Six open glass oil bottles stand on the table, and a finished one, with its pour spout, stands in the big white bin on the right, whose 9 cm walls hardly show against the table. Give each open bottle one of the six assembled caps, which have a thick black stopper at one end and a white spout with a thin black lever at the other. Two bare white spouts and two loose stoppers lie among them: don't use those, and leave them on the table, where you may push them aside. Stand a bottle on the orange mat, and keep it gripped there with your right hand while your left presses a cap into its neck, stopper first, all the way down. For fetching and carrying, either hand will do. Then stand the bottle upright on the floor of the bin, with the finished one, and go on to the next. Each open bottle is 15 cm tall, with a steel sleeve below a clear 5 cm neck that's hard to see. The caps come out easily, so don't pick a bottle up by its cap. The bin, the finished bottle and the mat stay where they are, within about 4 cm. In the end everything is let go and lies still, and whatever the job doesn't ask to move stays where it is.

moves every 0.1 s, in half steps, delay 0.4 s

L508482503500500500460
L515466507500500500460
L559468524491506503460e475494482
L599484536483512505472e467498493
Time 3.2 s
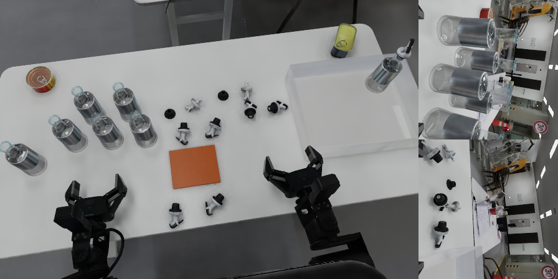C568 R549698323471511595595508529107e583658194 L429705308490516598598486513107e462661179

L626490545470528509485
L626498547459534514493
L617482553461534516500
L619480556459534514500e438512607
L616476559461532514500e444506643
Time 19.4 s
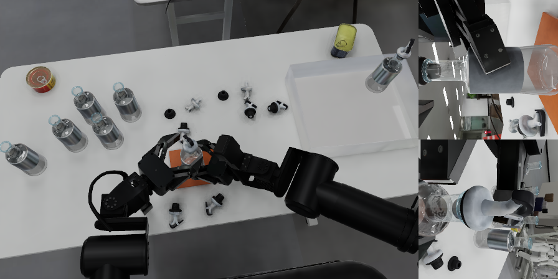C568 R487700315416542534537500593058e604647254 L491679315569516570429499570072e457663190

R511480508 L486496486
R523462518 L472492473
R562452544500504500490 L444500473506504515500
R592454559500508500490 L427508478511510530500
R614462571502520498490 L433510491517512545500
R618464572502528500490 L447514500519514556500e444490507
R619468566500532500490 L461510504521518556500e447490512
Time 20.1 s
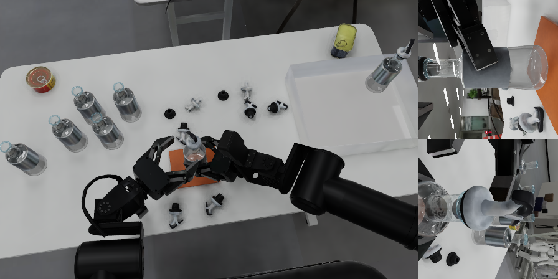C568 R491696317416542534538501593058e608644254 L487678312569517570429497571074e455663187

R621470566500536500490 L465508504522518554500
R617462564500538500490e542476468 L467510505521518556500
R617460564500540500490e537476470 L467508505521518556500
R617456564500540500490 L466506507521518556500
R618458562500538500490 L466506507521518556500
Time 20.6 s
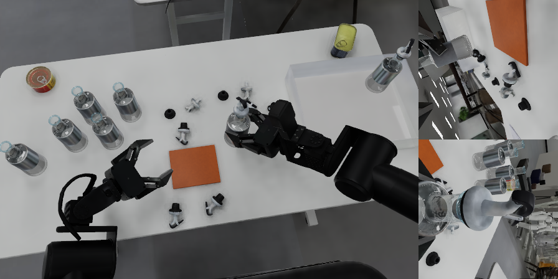C568 R519687335425542551557501582058e622635251 L473681310566536566449457575074e441660187

R619466564500538500490 L468506507522518554500
R621478566500538500490 L469506505522518554500
R623500569500538498490 L469506505523518556500
R622514571500538498490 L469504505521518556500
R621528568500538500490e482528501 L469506505522518554500
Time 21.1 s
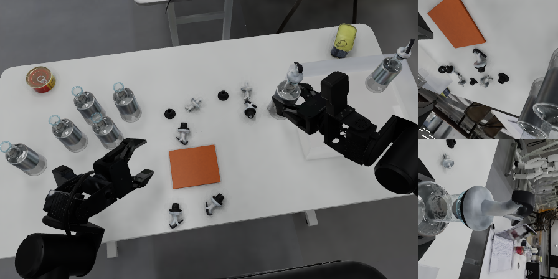C568 R552676353450542576584501554058e631628246 L463685311551556565496426567074e426654190

R618532570500538502490e471534505 L469504505522518554500
R617546568498530502490 L469508503519518556500
R613550567500522500490 L471506503520518554500
R594562558502514500490 L473506504522518554500
R572582546 L471508503522518554500
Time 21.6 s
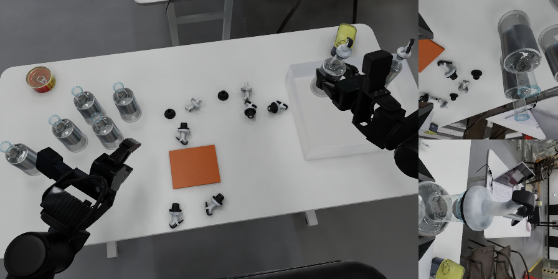C568 R582679370478542588597501523058e629630247 L454687313529564571545425548074e417649190

R537582522 L471512501520518554500
R515566508 L471510501518518554500
R501534504 L471510501520518554500
R500514500 L469510503520516554500e495494495
L462522508516514551500e498498500
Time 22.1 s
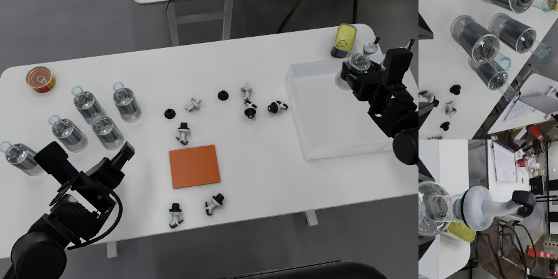C568 R603697382488542590599501513058e620637252 L445689315509558581584452525074e411644190

L459524514515514545500
L470524525510510528500
L482522536504504513500
L494508527
L500500514
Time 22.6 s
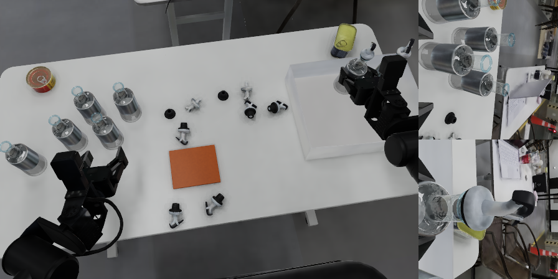C568 R603701382488542590599501513058e615639254 L435692317497544590600494507074e409642190

L501498504
hold
hold
R500500500498500500514 L500502512
R500500500498500500511 L499504520
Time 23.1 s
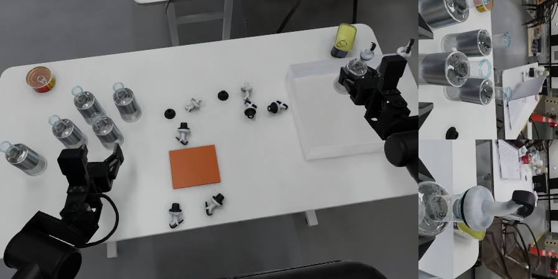C568 R603701382488542590599501513058e615639254 L433695321496543590600500505074e410643193

R500482486500500500509 L496512538
R502464474 L493518554
R491452446500496500500 L494520560
R472448423500490500500 L496520560
R438470405498478498500 L499516544
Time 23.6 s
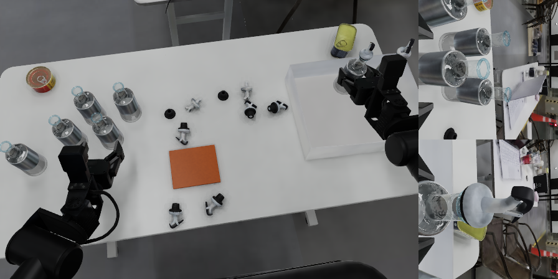C568 R602700382487542590599501513067e617638253 L433696324496543590600500505074e411644196

R415488401498470498500 L499510532
R398502404498464500500 L497504518
R395506408498460500500 L499500508
R392506414498460500500 L500498502
R390504419498460498500
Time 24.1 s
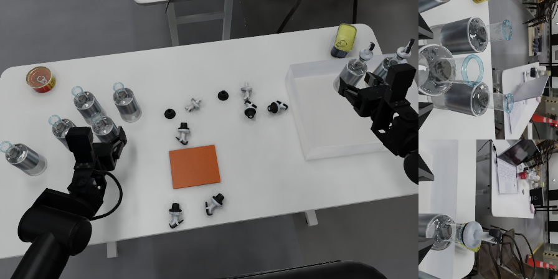C568 R592689364476541588597501526068e631631241 L432701337496543590600500505074e416649206

R387502423498460498500
R387500425498460500500e495512493
R386498427500460500500e488518496
R386496427500460502500
R387498425500460500500
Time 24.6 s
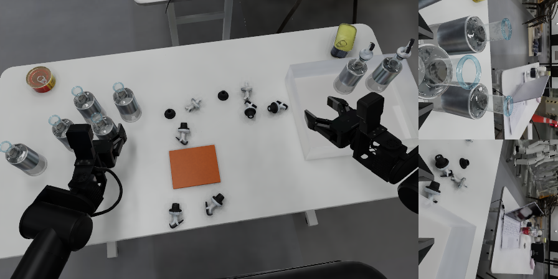C568 R567689345449542575583500556068e635627237 L431701337496543590600500505074e417649207

R389494425500460500500
R389494423500462502500
R391492423500466500500
R392496428500476500500
R395494434500486502500
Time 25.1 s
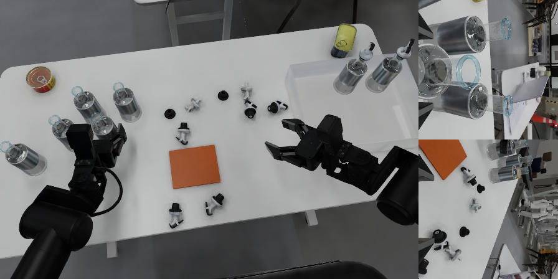C568 R535689323424543549554500584068e632631238 L431701338496543590600500505074e417649207

R419506463500494502500
R439512490
R471510505
R489502502e488512496
Re497506493
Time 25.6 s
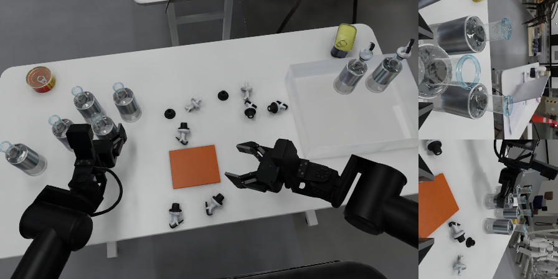C568 R510689307416542534537501593068e625638240 L431701338496543590600500505074e417649207

hold
hold
hold
L500500500500500500460
L500500500500500500460
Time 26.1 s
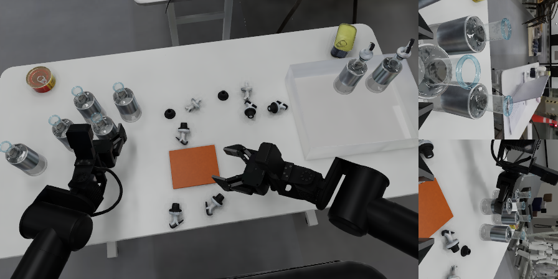C568 R506690307416542534538500593068e621642240 L431701338496543590600500505074e417649207

L500500500500500500460
L500500500500500500460
L500500500500500500460
L500500500500500500460
hold
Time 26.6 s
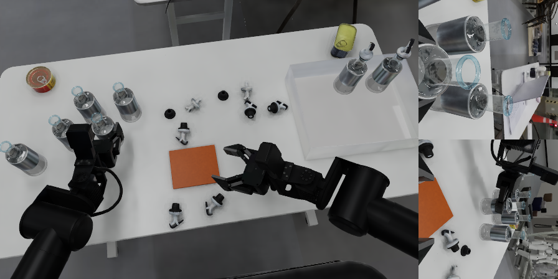C568 R506690308416542534538500593068e621642240 L432701338496543590600500505057e417649207

hold
L503482492
L507464485
L539462474502506500490
L575472466502510500490
L610492459498526500490
L622500461498540500490
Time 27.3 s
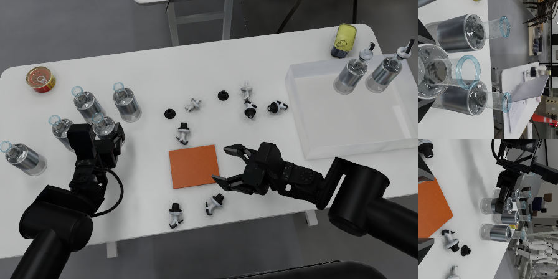C568 R506690308416542534538500593068e621642240 L433699337496543590600500505057e416649206

L622502461500544502490
L622502461500544502490
L623500465500544500490
L623498467502544500490e514510514
L614504470502534500490e524518512
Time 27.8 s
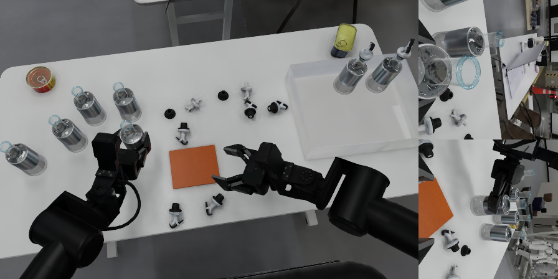C568 R506690308416542534538500593068e621642240 L456695328516543589599499483057e414648203

L606508471500524498490
L568522481500512500490
L530532493
L506526499
L502510500
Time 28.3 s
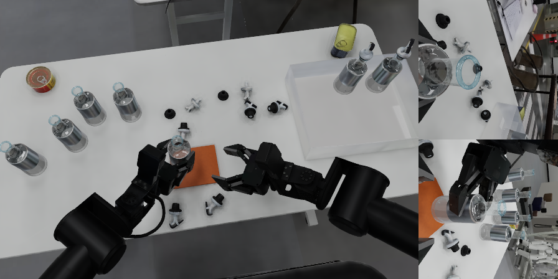C568 R506690308416542534538500593068e621642240 L489696318547543577585500448057e417649205

L498506498
L498506498
L498506498
L498506498
L498506498
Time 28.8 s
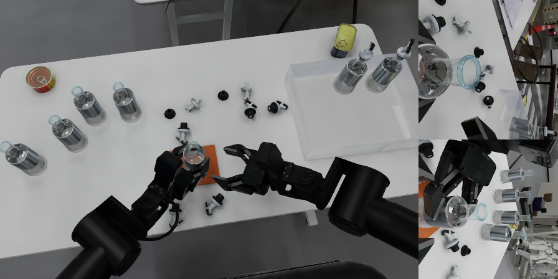C568 R506690308416542534538500593068e621642240 L493700318548542577585501447057e420652206

L498504498
L498504498
L498504498
L498504498
L498504498
L498504498
L498504498
L498504498
L498504498498500500514
L498504498498500500511
L498504498498500500509
L501490504
L501490504
L501492504
L501494504
L495492493
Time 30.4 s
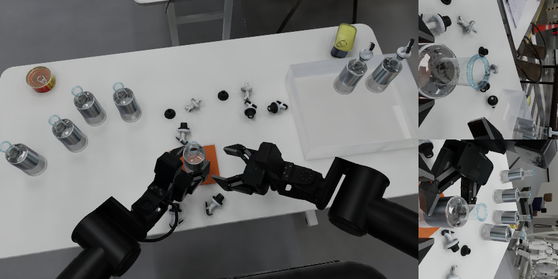C568 R506690308416542534538500593068e621642240 L493702317548544576585500447067e420652206

L490486484
L477482464
L470478450
L466484436491492505500
L466488424483484507500
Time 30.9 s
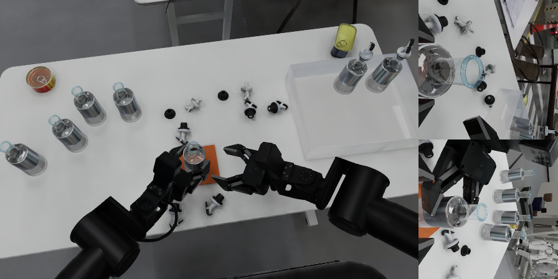C568 R506690308416542534538500593068e621642240 L493700316548542577585500447067e419651205

L478496423472480508500
L485506429468476509500
L490504436468474509500
L492506436468472509500
L494504440468472509500e544534479
